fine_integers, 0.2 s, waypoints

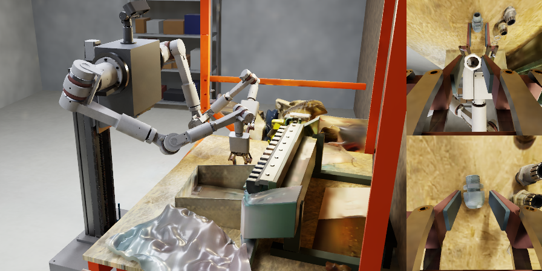R 467 132 25, -1 25 -97, 100 3 0, 42. L 451 202 156, 2 -77 -64, 100 2 0, 27. Camera 945 -1676 869, -32 88 -34, 94 34 0
46670,13163,2525,-20505,-21138,-2571,4163,45108,20237,15604,16796,17163,-7851,2707

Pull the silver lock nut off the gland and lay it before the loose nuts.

46670,13163,2525,-20511,-21130,-2557,4293,45108,20236,15605,16796,17163,-7851,2092
